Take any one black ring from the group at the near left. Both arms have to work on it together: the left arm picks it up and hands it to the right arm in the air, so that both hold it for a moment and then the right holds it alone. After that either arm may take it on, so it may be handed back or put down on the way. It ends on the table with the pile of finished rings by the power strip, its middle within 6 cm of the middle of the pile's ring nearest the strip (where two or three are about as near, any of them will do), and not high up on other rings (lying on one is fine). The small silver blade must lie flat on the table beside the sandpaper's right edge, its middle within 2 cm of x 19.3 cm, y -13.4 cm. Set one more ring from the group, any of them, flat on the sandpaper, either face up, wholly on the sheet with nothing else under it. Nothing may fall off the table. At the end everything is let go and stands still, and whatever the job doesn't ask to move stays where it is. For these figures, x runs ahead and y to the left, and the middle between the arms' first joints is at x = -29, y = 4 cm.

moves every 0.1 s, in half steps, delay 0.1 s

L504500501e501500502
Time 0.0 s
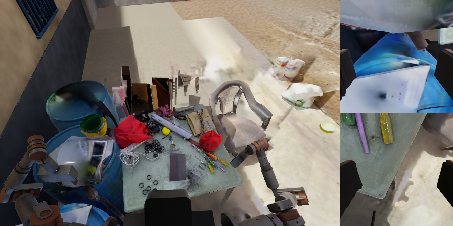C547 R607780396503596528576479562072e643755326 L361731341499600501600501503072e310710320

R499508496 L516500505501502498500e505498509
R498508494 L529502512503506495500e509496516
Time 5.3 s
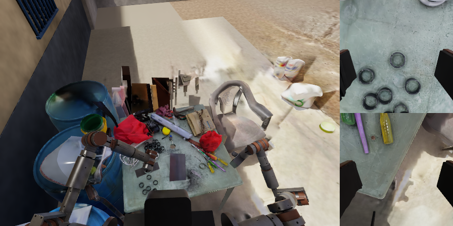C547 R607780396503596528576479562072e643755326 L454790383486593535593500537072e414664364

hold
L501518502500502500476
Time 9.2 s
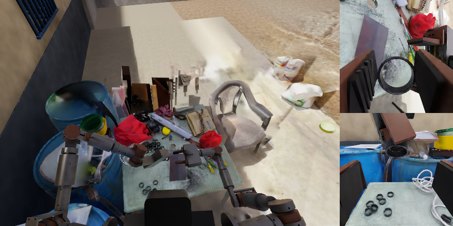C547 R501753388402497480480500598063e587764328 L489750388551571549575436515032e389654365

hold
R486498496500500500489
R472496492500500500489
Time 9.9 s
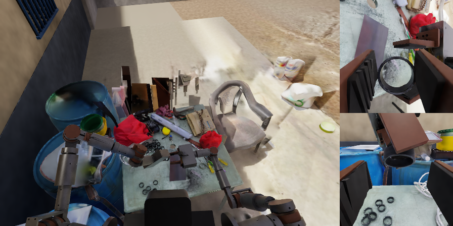C547 R493752386402497480480500598052e582764326 L489750388551571549575436515032e389654365

R486500496
R496498499
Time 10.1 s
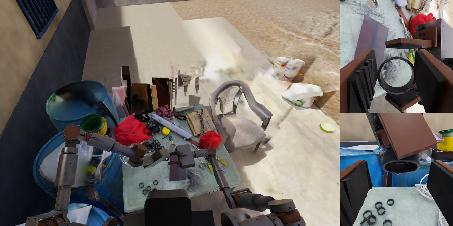C547 R490752385402497480480500598052e581764326 L489750388551571549575436515032e389654365

hold
hold
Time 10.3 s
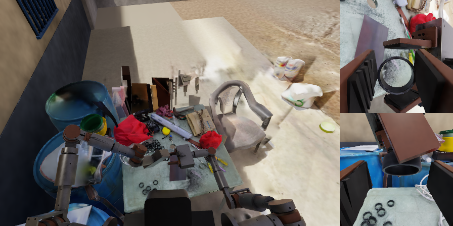C547 R490752385402497480480500598052e580764326 L489750388551571549575436515032e389654365

R500500500498502501469
R500500500498502501469
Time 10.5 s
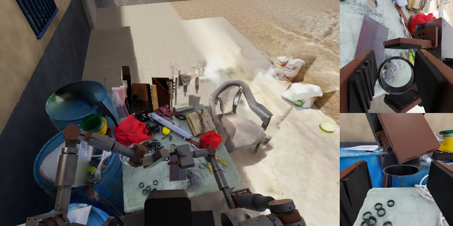C547 R490751386402497481481500598032e580764326 L489750388551571548575436515032e389654365

R500502500500500500490
R500500500500500500490
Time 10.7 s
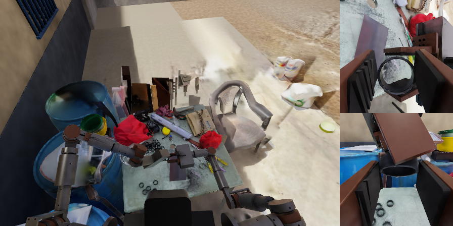C547 R490751386402497481481500598032e580764326 L489750388551571549575436515032e389654365

R500500500500500500490
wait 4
L500500500500500500519
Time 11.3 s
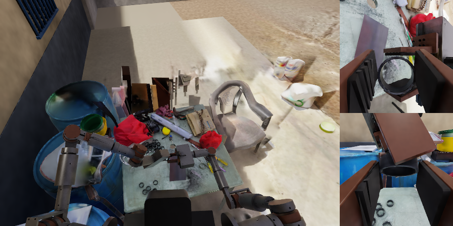C547 R490751386402497481481500598032e580764326 L489750388551571549575436515032e389654365

L500500500500500500519
L500500500500500500506
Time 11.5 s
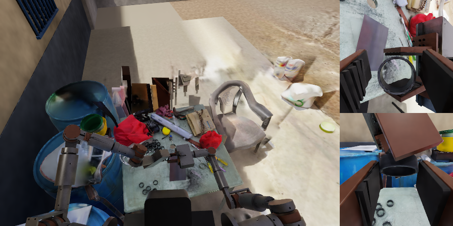C547 R490751386402497481481500598032e580764326 L489750388551571549575436515050e389654365

hold
hold
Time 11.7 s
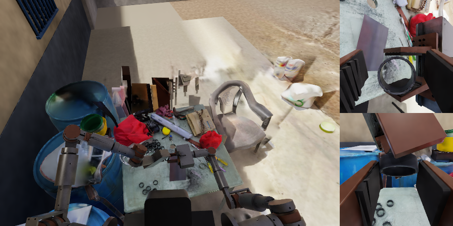C547 R490751386402497481481500598032e580764326 L489750388551571549575436515050e389654365

hold
L491488492
L484478482
L483476484502498501500
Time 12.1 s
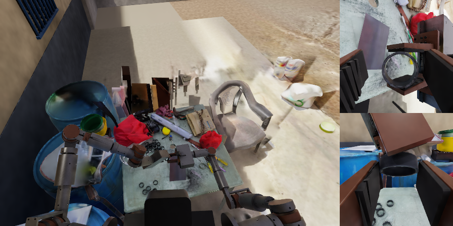C547 R490751386402497481481500598032e580764326 L487748385551571548575436515050e388653364

L485476486
L493486492
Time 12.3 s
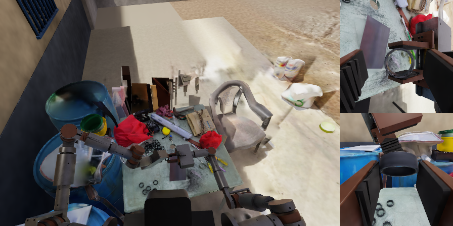C547 R490751386402497481481500598032e580764326 L485746384550571549576436515050e387651364

L498496499
hold
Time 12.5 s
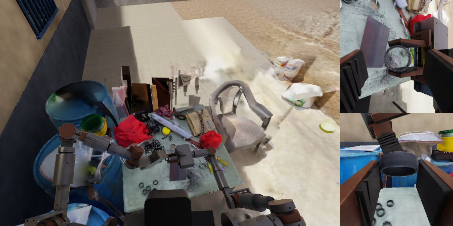C547 R490751386402497481481500598032e580764326 L485745384550571549576436515050e386650363

hold
L511512507
L519524513
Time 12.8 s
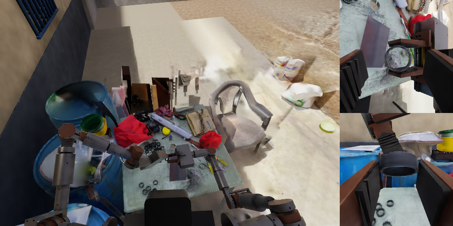C547 R490751386402497481481500598032e580764326 L486745385550571550575436515050e387651364

L519526513
L516524512
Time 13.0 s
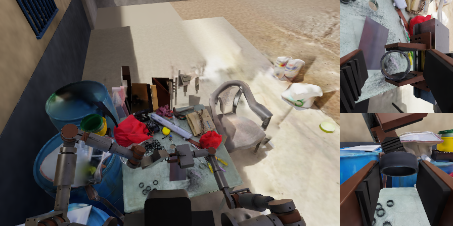C547 R490751386402497481481500598032e580764326 L488748386550571550575436515050e389653364

L508514506
L502504501
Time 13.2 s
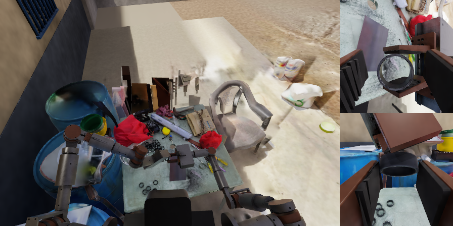C547 R490751386402497481481500598032e580764326 L489749387550571550575436515050e390654365

hold
hold
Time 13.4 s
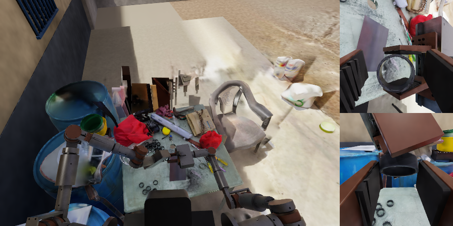C547 R490751386402497481481500598032e580764326 L489749387550571550575436515050e390654365

hold
L500500500500500500472
L500500500500500500472
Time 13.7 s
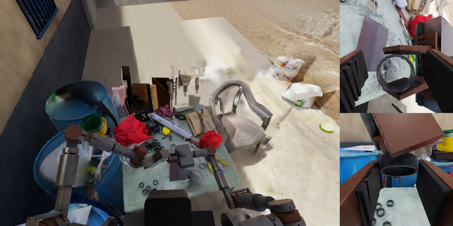C547 R490751386402497481481500598032e580764326 L489750387550571550575436515032e390654365

L500500500500500500490
L500500500500500500491
